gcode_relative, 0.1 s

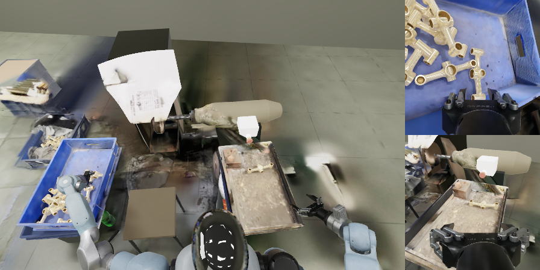R 294 -450 721, 75 31 -58, 37 -93 -1, 104. L 580 697 589, 56 11 -82, 82 -24 52, 48. Camera -71 34 1744, 63 -3 -78, -8 -100 -2

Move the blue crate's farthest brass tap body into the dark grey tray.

T2 G91 G1 X6.0 Y0.2 Z-8.4 A0.0 B0.3 C0.0 S45.2
